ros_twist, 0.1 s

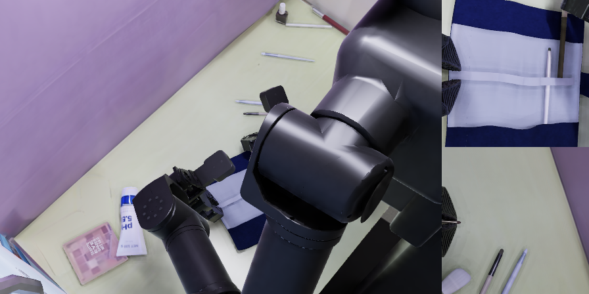R 274 -40 25, 61 -10 -78, -35 -92 -15, 4. L 226 146 17, -16 -40 -90, -93 36 0, 11. Camera -71 500 1220, 29 -36 -89, -78 -62 0

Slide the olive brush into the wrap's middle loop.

right_twist: {linear: {x: -0.013, y: 0.004, z: -0.001}, angular: {x: 0.00, y: 0.00, z: 0.00}}
right_gripper: {position: 0.000}
left_twist: {linear: {x: 0.000, y: 0.000, z: 0.000}, angular: {x: 0.00, y: 0.00, z: 0.00}}
left_gripper: {position: 0.000}
